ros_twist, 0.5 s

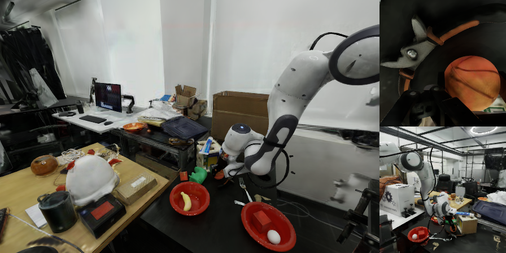R 687 -29 35, 32 -14 -94, 40 92 0, 61. Camera 331 521 563, 69 -63 -36, -67 -74 1

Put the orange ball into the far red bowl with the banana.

twist: {linear: {x: -0.053, y: 0.025, z: 0.112}, angular: {x: 0.00, y: 0.01, z: -0.10}}
gripper: {position: 0.042}
